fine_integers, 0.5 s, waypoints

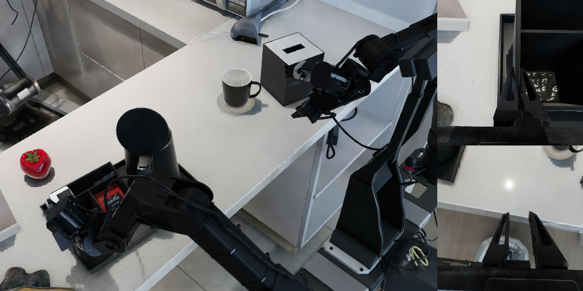R 269 -18 202, 66 12 -74, 16 -99 -2, 25. L 495 510 55, 82 -8 -57, -10 -99 0, 5. Camera -207 745 972, 49 -51 -71, -72 -70 0
26876,-1842,20225,-28528,-2275,-11032,2496,49539,51010,5525,27389,-1437,14325,488

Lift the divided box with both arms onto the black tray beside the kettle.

26867,-1841,20220,-28524,-2269,-11022,2634,49585,50979,5438,27391,-1467,14175,3561
